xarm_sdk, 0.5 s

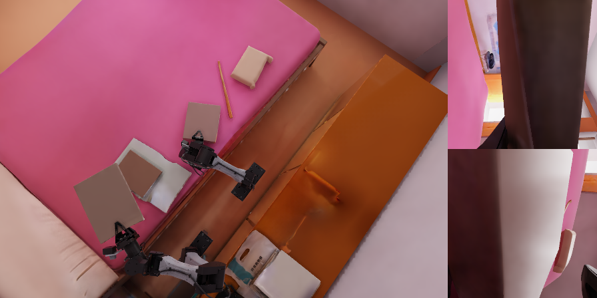R 392 -271 242, 51 -73 -46, 25 -39 89, 98. L 326 274 653, 94 -32 4, -4 2 100, 21. Camera 56 -87 1728, 12 -15 -98, -79 -62 0
right.set_servo_cartesian([392.0, -271.1, 242.0, 117.5, -0.8, 34.6])
right.set_gripper_position(844)
left.set_servo_cartesian([325.7, 273.5, 653.1, 87.6, 0.5, 71.0])
left.set_gripper_position(180)

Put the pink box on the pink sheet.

right.set_servo_cartesian([356.6, -230.8, 286.0, 120.5, 1.2, 34.9])
right.set_gripper_position(850)
left.set_servo_cartesian([325.8, 273.5, 653.1, 87.6, 0.5, 71.0])
left.set_gripper_position(0)
